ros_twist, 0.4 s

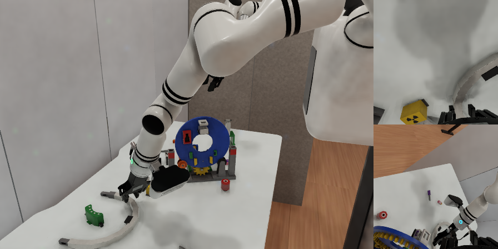R 334 -20 319, 1 79 -61, 41 55 73, 28. L 492 177 35, 43 -26 -87, 52 86 0, 28. Camera 117 763 515, 32 -88 -37, -94 -34 0

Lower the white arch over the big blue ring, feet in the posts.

right_twist: {linear: {x: 0.000, y: 0.000, z: 0.000}, angular: {x: 0.00, y: 0.00, z: 0.00}}
right_gripper: {position: 0.028}
left_twist: {linear: {x: 0.014, y: -0.007, z: -0.027}, angular: {x: 0.00, y: 0.00, z: 0.00}}
left_gripper: {position: 0.027}
